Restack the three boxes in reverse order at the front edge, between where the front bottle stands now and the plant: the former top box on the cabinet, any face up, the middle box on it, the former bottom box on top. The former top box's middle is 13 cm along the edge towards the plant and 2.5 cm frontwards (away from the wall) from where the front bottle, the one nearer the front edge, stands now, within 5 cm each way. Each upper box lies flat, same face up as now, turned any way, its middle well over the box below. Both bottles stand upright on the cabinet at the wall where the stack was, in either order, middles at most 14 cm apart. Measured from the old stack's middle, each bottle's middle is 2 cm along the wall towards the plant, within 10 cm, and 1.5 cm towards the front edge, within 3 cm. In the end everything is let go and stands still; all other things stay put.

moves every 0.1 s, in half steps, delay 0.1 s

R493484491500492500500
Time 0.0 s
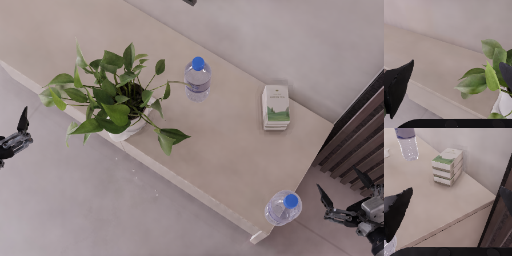C572 R580769315458527586590501544092e597722165 L404733344506528596600500494093e404740185

R485470485500486500500
R472442472500472498489e572436500
R457422458500462498489e586420505
R444420443500454494482
R437424437500452496488
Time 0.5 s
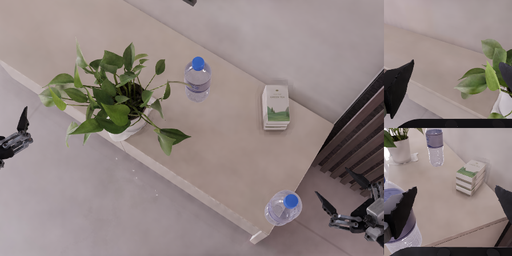C572 R571754306436527572575501566080e609712166 L404733344506528596600500494093e404740185

R430450444502454498481
R426478450502456498485
R443500465500466498484
R457510481500476500491
R478508494500490500495
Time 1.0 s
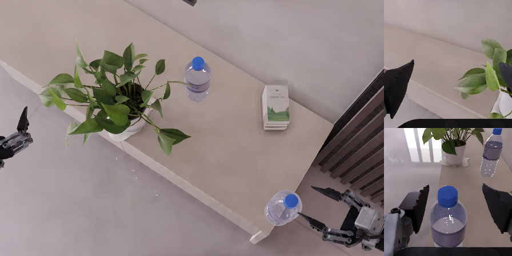C572 R555748295416528547549500587056e619706171 L404733344506528596600500494093e404740185

R494504500
hold
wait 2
R490514503500500500495
R481526507500500500495
R479530508500498502493
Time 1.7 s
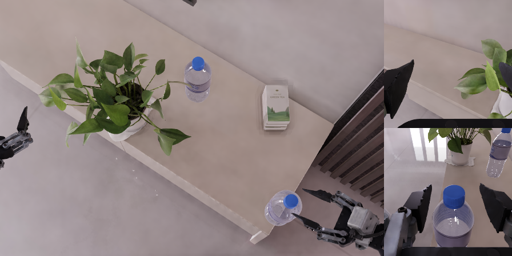C572 R553751296416528546548500588051e621708173 L404733344506528596600500494093e404740185

R481530511502498502495
R489518507500500500466
R496504502500500500468
R500498500500500500477
R500498500500500500487
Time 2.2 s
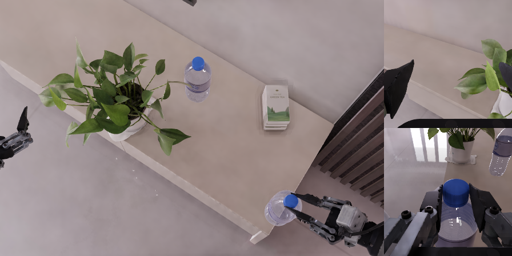C572 R550755297416528546548500588029e622711176 L404733344506528596600500494093e404740185

R498480502500500500487
R498460504500500500487
R479448538504506500490
R460450571504512500490
R449456590506514502490
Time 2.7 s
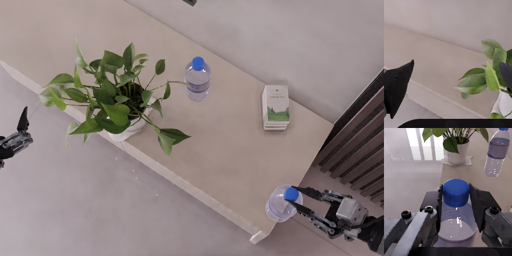C572 R548750305419530551554501584029e624713180 L404733344506528596600500494093e404740185

R444464594504514502490
R446472598504516502490
R448474600506516502490
R454478603504518502490
R460480605504520502490
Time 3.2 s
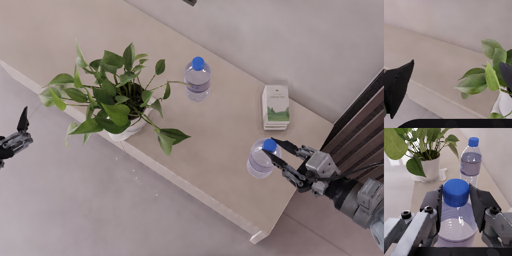C572 R538746331430530565568500574029e627730199 L404733344506528596600500494093e404740185

R465484608504522502490
R469488608504524502490
R477492611504526502490
R479494611504528502490e456558601
R489500611504530502490e454548599
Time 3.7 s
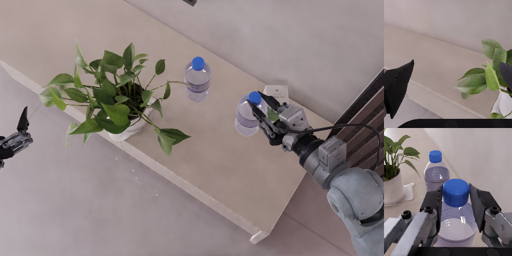C572 R533747359448529580584500554029e618748223 L404733344506528596600500494093e404740185

R493504610504528502490
R497516586502522502490
R499524562502516502490
R501528532502508502490e500500522
R501520512e521488512
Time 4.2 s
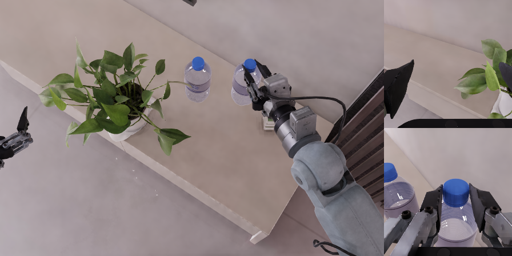C572 R532754377463529588592501539029e609756237 L404733344506528596600500494093e404740185

R502504504504500500526
R502498502502502500526
R502498502500502498521
R498500500500500500508e521486514
R503482488e533478509
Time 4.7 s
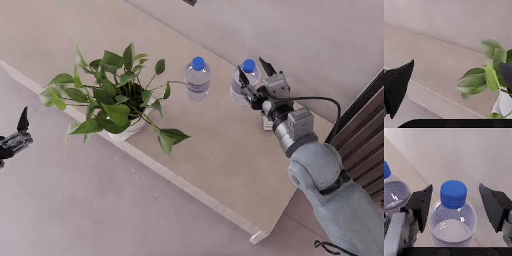C572 R532755378464527589593501538053e611754236 L404733344506528596600500494093e404740185

R510468477
R518494451498512498507
R529526434498528498506
R530574430490532499508
R533596440486532501505e471512434
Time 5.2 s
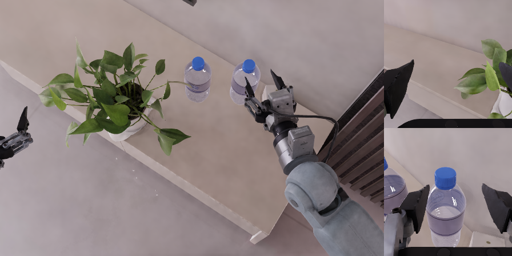C572 R539758366479530593598499522060e611754229 L404733344506528596600500494093e404740185

R555596458480530498507e481506456
R569592467474526498505
R562560483478520498500
R547538492484514499500
R524514498494508500500e507496507
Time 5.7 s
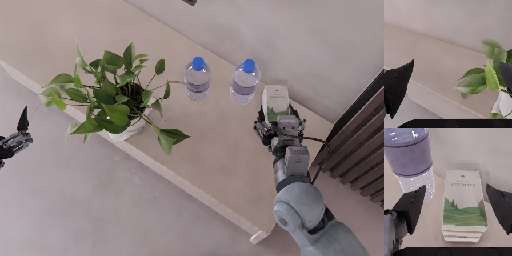C572 R552776359499547588600499502067e606756220 L404733344506528596600500494093e404740185

R510504501e513494509
hold
hold
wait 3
R499510508
R499520514
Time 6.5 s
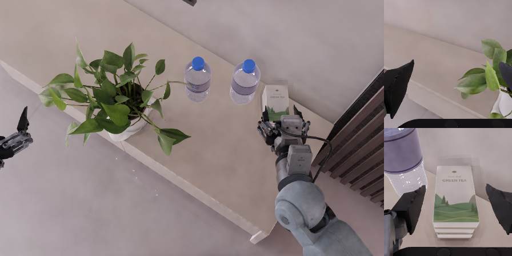C572 R554777360500547588600499500067e607756221 L404733344506528596600500494093e404740185

R500534522
R500542526e510498529
R500538522500502500500e512498529
R501530516
R499516508498500500474
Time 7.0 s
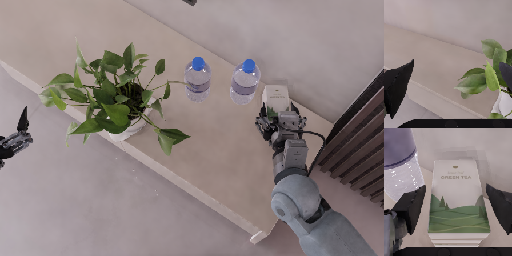C572 R554786365501547589600500499067e608756226 L404733344506528596600500494093e404740185

R500506502498500500474
R500500502500500500481
R500500500500500500492e515492511
R499482488500498500492e524486504
R496464474500496500492
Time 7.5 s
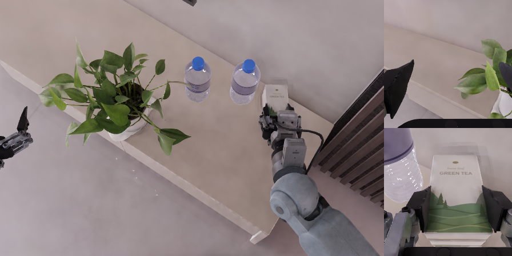C572 R554786365501547588600499499050e612753226 L404733344506528596600500494093e404740185

R475462434502482500490
R462470403502468500490
R441494387500460500490
R428506390500458500490
R421528389498458500490
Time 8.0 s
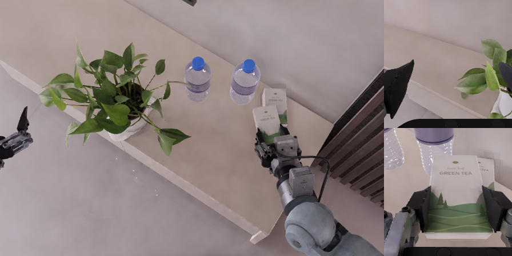C572 R542781343477546586597500526050e625741218 L404733344506528596600500494093e404740185

R422538392498458500490
R428548396498460500490
R436554401498462498490
R456548424498472498490e511482493
R474536448498482500490e503492490
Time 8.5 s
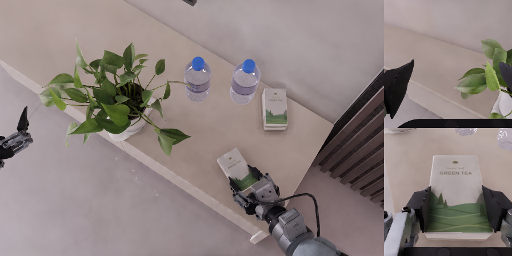C572 R525791318450547573582499557050e635730216 L404733344506528596600500494093e404740185

R490518477498492500490
R497508492
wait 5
R500504500
R500512502
R500518502
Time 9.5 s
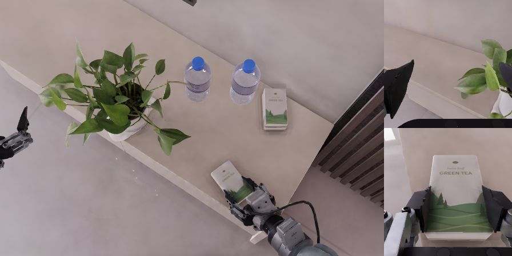C572 R523795316448547571580500560050e635729216 L404733344506528596600500494093e404740185

R498520500
R498516500
R500514502
R500508502500500500519
R500504500500500500519
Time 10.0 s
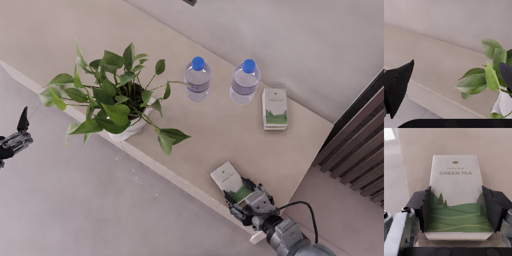C572 R523798316448547571580499560053e634730216 L404733344506528596600500494093e404740185

R498502498500500502514
R500502498500500502505
R504484494
R509464491
R534444529500518498500
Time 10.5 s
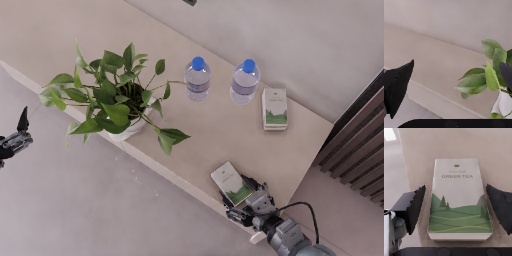C572 R524795315447547571580500560067e633731215 L404733344506528596600500494093e404740185

R555440565500532498500
R561446591502538500500
R564460603502542500500e439568479
R565472612502544502500e421586488
R567484614502544502500
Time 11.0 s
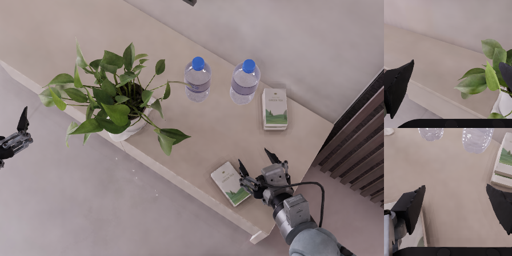C572 R539785337474548584595500530067e625739214 L404733344506528596600500494093e404740185

R567494612502542500500
R564496607502540500500
R548498578502530500500
R534498553502520500500
R518504524500510500500
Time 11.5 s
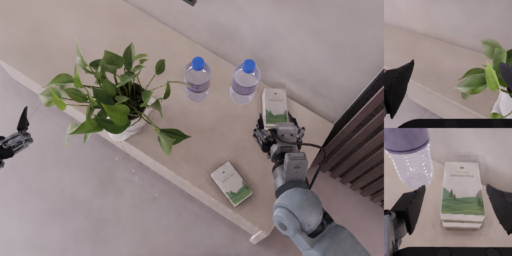C572 R552783359499547588600499501067e609754220 L404733344506528596600500494093e404740185

R509502509
R504502500e506498504
R504502500
hold
hold
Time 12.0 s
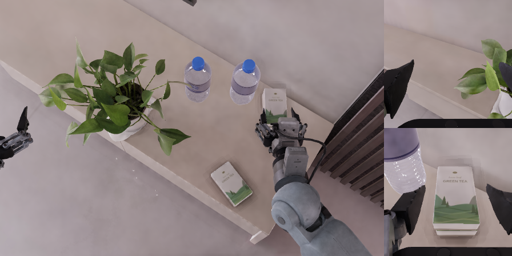C572 R553783360501547588600500499067e608755222 L404733344506528596600500494093e404740185

hold
R502512506
R501522514
R500534520500502500500
R500542524
R498540520
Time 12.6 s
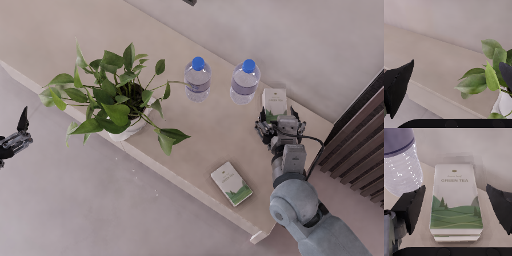C572 R554789364502546589600500498067e607756224 L404733344506528596600500494093e404740185

R501530516
R499514508500502500473
R498506502500502500473
R498502500500500500480e509496511
R500502500500500500489e513494511
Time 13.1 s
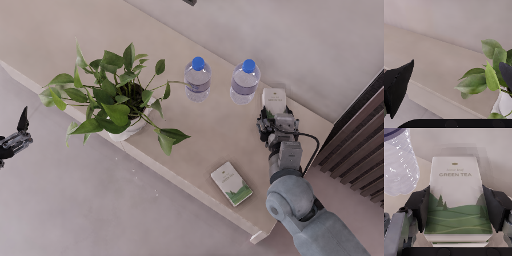C572 R554792366502547588600500497052e607756225 L404733344506528596600500494093e404740185

R499484486498498500490
R498468474498498500491
R481462436502482500491
R467468405502468500490
R449486390498460500490
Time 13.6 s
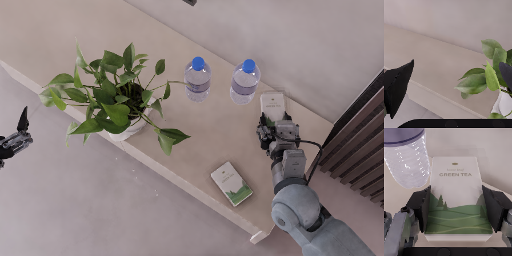C572 R550787354491547588600500510051e615750222 L404733344506528596600500494093e404740185

R432492392500458500490
R424500392500458500490
R421510389498458500490
R426506396500458500490e539446485
R430506396500460500490e533452489
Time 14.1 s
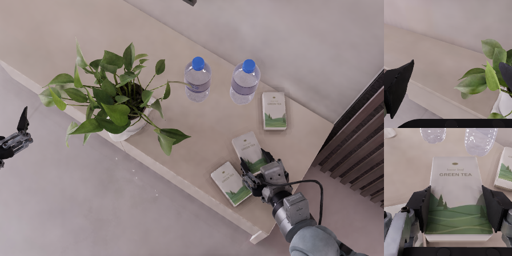C572 R531787327459546579589499546051e631733215 L404733344506528596600500494093e404740185

R450504422498472500490
R466502447498480500490
R484498477500490500490
R495500490
R498500496
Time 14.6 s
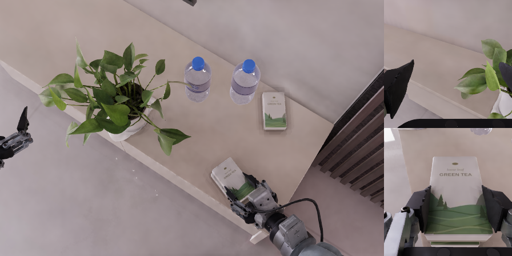C572 R524787316448547571581500559051e636727215 L404733344506528596600500494093e404740185

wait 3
R498506500
R498512502
R498516502
R498518504
R498516504
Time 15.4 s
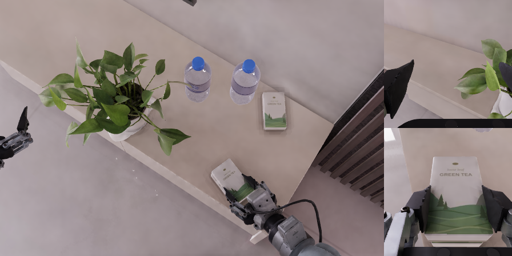C572 R523790316448547571580500560051e635728214 L404733344506528596600500494093e404740185

R500514504
R498506502500500500518
R498502502500500500518
R498500502500500500513
R500500500500500500505
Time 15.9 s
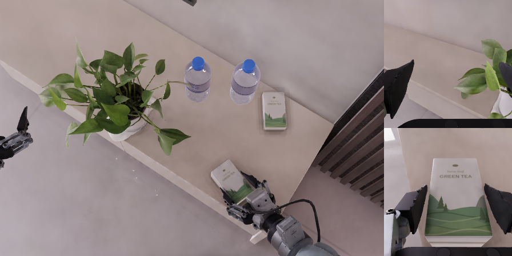C572 R523792316448547571580500559067e635729214 L404733344506528596600500494093e404740185

R504480496
R509460493
R534452531502518500500
R557456567502534500500
R565478593502540502500
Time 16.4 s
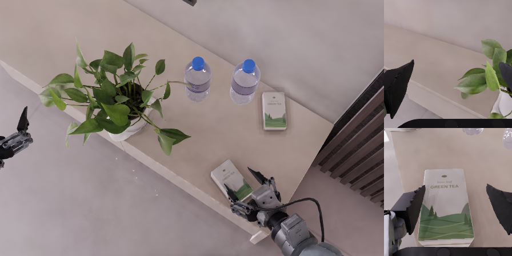C572 R530785321457548576587499550068e632730213 L404733344506528596600500494093e404740185

R566498610502542502500e429580484
R569516616500544500500e412594495
R569520614500544500500
R566520610500542500500
R564520605500540500500
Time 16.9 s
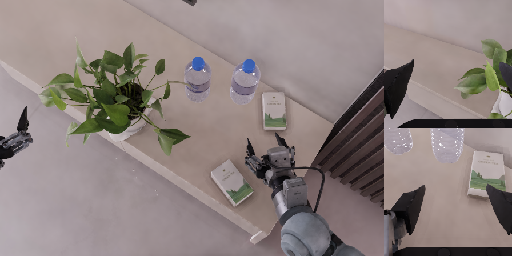C572 R546788348488547587599500514068e616747214 L404733344506528596600500494093e404740185

R548514578502530500500
R534510553502522500500
R516508525500512500500
R507500511
R504500502
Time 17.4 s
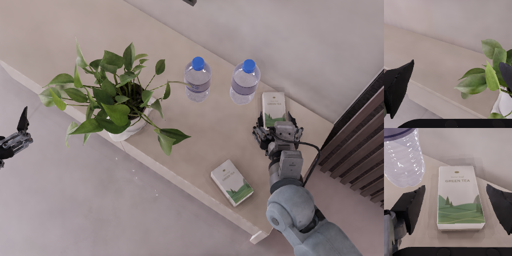C572 R553790360502547588600500498068e605757220 L404733344506528596600500494093e404740185

R504500502
R504500502
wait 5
R502510506
R501520512
R501532518500496500500
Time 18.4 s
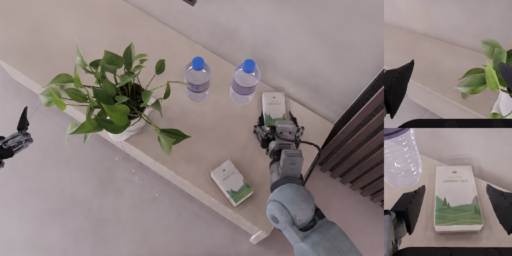C572 R554792361503547588600500497068e604757221 L404733344506528596600500494093e404740185

R500540522
R503538518
R499530514
R496516506500498500473
R496506500500498500473
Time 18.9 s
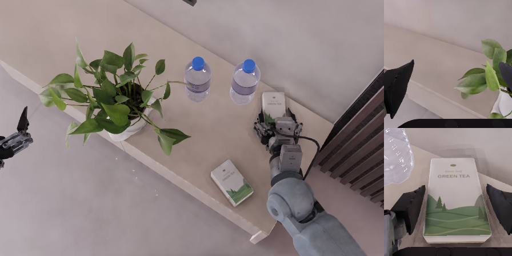C572 R555799366501547588600500499062e604758223 L404733344506528596600500494093e404740185

R494500498500498500480
R496500498500498500488
R495484486500496500489
R494466471500496500489
R479446438500482500490
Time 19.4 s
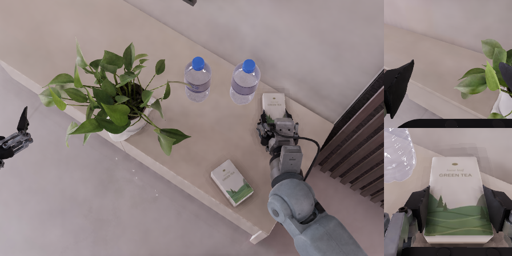C572 R554796363500547588600499500053e608754221 L404733344506528596600500494093e404740185

R463434411500468502490
R446438395498460500490
R434442392496458500490
R425458390498458500490
R418470391502458500490
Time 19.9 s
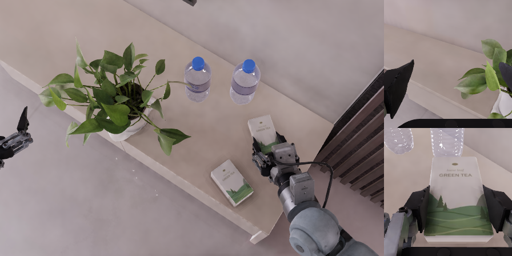C572 R541783339472548583595499532053e625740213 L404733344506528596600500494093e404740185

R417490389500458502490
R421496389500460502490
R440500417500470502490e523464490
R457502440500480502490e509482489
R480500472500492502490
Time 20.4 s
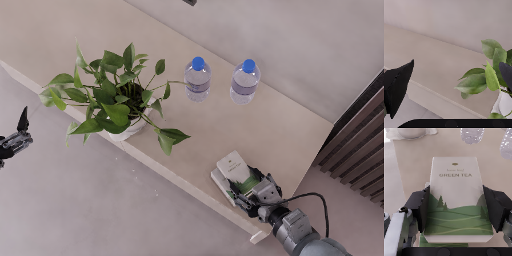C572 R525781317449547572581499558053e635727211 L404733344506528596600500494093e404740185

R491500487
R496500496
R494500496
R496500496
R496500496
R496498496
R496498496
R496500496
R496500496
R496498496
R496498496
R496500496
R496506496
R494512498
R492518497
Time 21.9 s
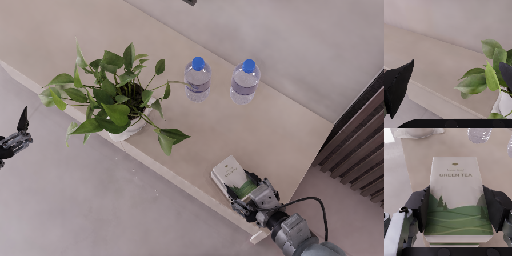C572 R524783316448547571581500559053e634727210 L404733344506528596600500494093e404740185

R492518499
R494516498
R494514498
R494508498500498500517
R494502498500498500517
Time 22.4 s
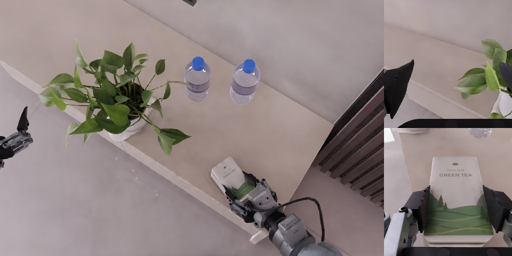C572 R523786317448547571581500559055e633729210 L404733344506528596600500494093e404740185

R496500498500498500512
R496500496
R499484492
R503466488
R495440516500496502500
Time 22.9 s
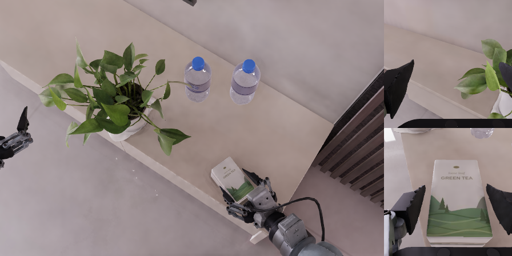C572 R523783316448547571580500560067e634729212 L404733344506528596600500494093e404740185

R485426543502492502500
R476418578506490502500
R471426592506488502500
R472432604508488503494
R475440606508488505494
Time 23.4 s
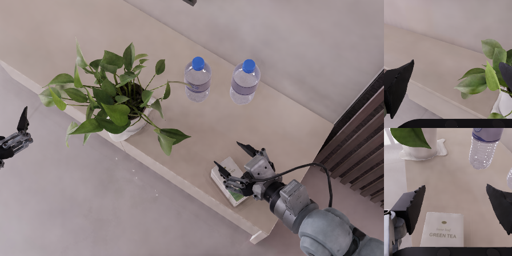C572 R517767333440546566574500567066e633734226 L404733344506528596600500494093e404740185

R477446611508488505494
R477452613506488502500
R473456608504488504500e485500617
R472456606504488504500e487488615
R474464602506488502495
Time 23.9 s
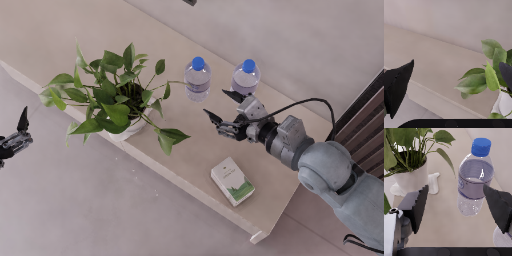C572 R510754360431540561566500575061e627739251 L404733344506528596600500494093e404740185

R470468596504488502495
R475480568502492502495
R482488547502496500500e494478554
R489500517e506476531
R500504506
